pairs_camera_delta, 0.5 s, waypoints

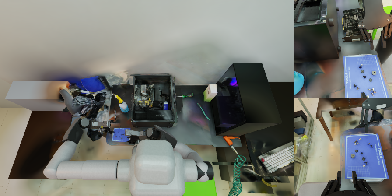R -146 329 1143, -72 35 61, 5 -84 54, 23. L -273 240 1191, 66 24 71, -3 96 -29, 70. Camera 1282, -2 -41 -91

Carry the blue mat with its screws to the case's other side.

R: position x=-10 y=+9 z=+8 rotation rx=+0.0 ry=+1.5 rz=-1.0 grip=-1 | L: position x=+0 y=+0 z=+0 rotation rx=+0.0 ry=-0.1 rz=+0.0
